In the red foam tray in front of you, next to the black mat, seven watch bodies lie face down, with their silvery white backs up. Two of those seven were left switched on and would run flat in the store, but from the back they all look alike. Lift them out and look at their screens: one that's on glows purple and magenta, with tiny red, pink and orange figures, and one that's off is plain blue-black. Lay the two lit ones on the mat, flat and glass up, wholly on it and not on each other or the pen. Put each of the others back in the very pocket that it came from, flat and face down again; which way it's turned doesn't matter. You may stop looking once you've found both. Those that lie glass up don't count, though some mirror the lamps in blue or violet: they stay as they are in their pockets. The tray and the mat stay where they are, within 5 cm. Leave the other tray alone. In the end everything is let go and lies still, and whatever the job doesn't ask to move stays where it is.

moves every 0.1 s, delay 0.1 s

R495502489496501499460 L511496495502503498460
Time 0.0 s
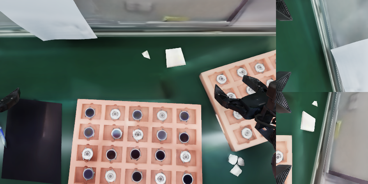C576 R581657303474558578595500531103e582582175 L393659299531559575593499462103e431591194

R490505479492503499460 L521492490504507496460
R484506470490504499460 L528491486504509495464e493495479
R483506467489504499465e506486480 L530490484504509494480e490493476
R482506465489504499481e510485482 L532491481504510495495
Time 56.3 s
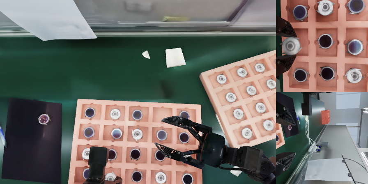C576 R515629255406509533533500594060e605572183 L480678214511599502599489492041e433576158

L498462526498505484490
L499466534498504484490
L501468540498503484490e490522539
L503470544498503484490e471519550
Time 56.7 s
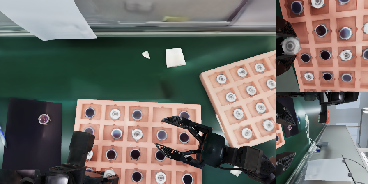C576 R515629255406509533533500594060e605572183 L482662221536593493592464487041e427579165

L498473543498504485490
L498474543497505485490
L500473543497504484490e463501559
L500474542498505485490e465496558
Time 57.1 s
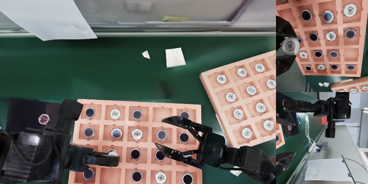C576 R515629255406509533533500594060e605572183 L486647238561578485576437485041e415584188

L500473541498505485490
L502471541497505484490
L503470541497505484490e477483558
L502471541497505485490
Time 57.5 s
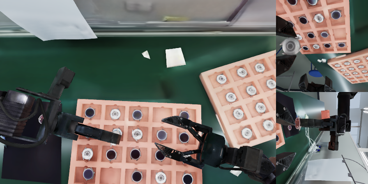C576 R515629255406509533533500594060e605572183 L488635253577559476557419485041e406581210

L500475536498504488490
L502478532499503489490
L501488518500502494490
L499497507e497494509
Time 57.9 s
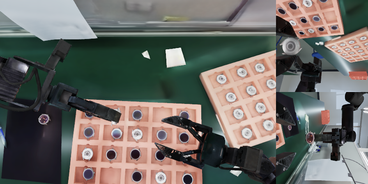C576 R515629255406509533533500594060e605572183 L489627265584545471543411485041e402576224

hold
hold
hold
hold
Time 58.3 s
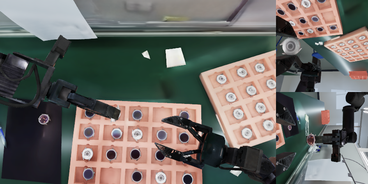C576 R515629255406509533533500594060e606571183 L489627265584546471543411485041e402575226

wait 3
R497499502499500497500 L501502501501500504490
R494498504498500494500 L501505502502500508490
R490494506496499489500 L502508505504500513490
R486492508495499485500 L503511507506500517490e488485512
R484488509495499484500 L502512506507501518490e485481515
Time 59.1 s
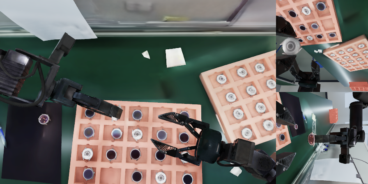C576 R512629259409526532533500594060e611566184 L491630267576561475558420481041e401574228

R483488508495499484500 L498513504507502520490
R480490509495499483500 L500509504505501515490
R477490512495499483500 L502506503504501510490
R471495515497499487500 L501503502502501506490
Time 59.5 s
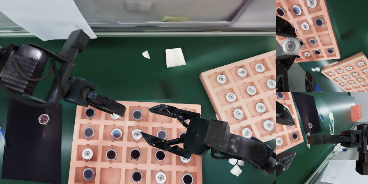C576 R505628263419552528534501594060e614565189 L490634269559578480574437475041e399570232

R466500517498499490500 Le497494506
R473501512498499493500 Le496494504
R474503511 L498501501
R474513510 L499501501
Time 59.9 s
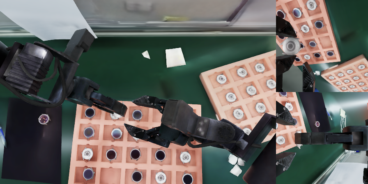C576 R496630268425561526533500594060e607574196 L490634268558579479574438475041e398569234

R478517506
R484513505
R492507502500500499472
R497501501500500500472
